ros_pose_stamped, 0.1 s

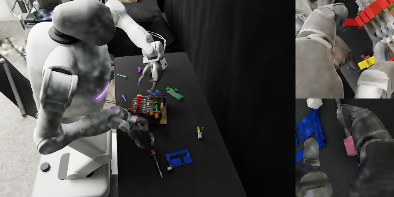R 326 -247 92, 33 -89 -31, -94 -33 -4, 36, tips -49 -72 198, -45 -117 199, -24 -78 97, -5 -82 91, 16 -87 80. L 345 74 191, -66 -20 -72, 73 -42 -55, 48, tips -50 67 199, -48 124 199, -25 77 99, -5 79 94, 14 83 85. Camera 259 -829 1058, 8 68 -73, 99 -12 0
right_pose: {position: {x: 0.3264, y: -0.2466, z: 0.0919}, orientation: {x: 0.655, y: -0.476, z: 0.487, w: 0.326}}
right_gripper: {position: 0.0364}
right_thumb: {thumb_x: -0.0486, thumb_y: -0.0724, thumb_z: 0.1985}
right_index: {index_x: -0.0454, index_y: -0.1173, index_z: 0.1990}
right_middle: {middle_x: -0.0243, middle_y: -0.0778, middle_z: 0.0966}
right_ring: {ring_x: -0.0045, ring_y: -0.0817, ring_z: 0.0914}
right_little: {little_x: 0.0162, little_y: -0.0873, little_z: 0.0805}
left_pose: {position: {x: 0.3447, y: 0.0741, z: 0.1913}, orientation: {x: -0.764, y: -0.528, z: 0.353, w: 0.113}}
left_gripper: {position: 0.0477}
left_thumb: {thumb_x: -0.0496, thumb_y: 0.0669, thumb_z: 0.1989}
left_index: {index_x: -0.0480, index_y: 0.1238, index_z: 0.1989}
left_middle: {middle_x: -0.0253, middle_y: 0.0768, middle_z: 0.0993}
left_ring: {ring_x: -0.0053, ring_y: 0.0792, ring_z: 0.0940}
left_little: {little_x: 0.0137, little_y: 0.0828, little_z: 0.0846}

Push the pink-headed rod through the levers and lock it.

right_pose: {position: {x: 0.3257, y: -0.2456, z: 0.0831}, orientation: {x: 0.666, y: -0.496, z: 0.458, w: 0.317}}
right_gripper: {position: 0.0392}
right_thumb: {thumb_x: -0.0486, thumb_y: -0.0726, thumb_z: 0.1984}
right_index: {index_x: -0.0453, index_y: -0.1169, index_z: 0.1989}
right_little: {little_x: 0.0162, little_y: -0.0874, little_z: 0.0804}
left_pose: {position: {x: 0.3447, y: 0.0740, z: 0.1915}, orientation: {x: -0.764, y: -0.529, z: 0.353, w: 0.112}}
left_gripper: {position: 0.0493}
left_thumb: {thumb_x: -0.0496, thumb_y: 0.0670, thumb_z: 0.1989}
left_index: {index_x: -0.0479, index_y: 0.1235, index_z: 0.1989}
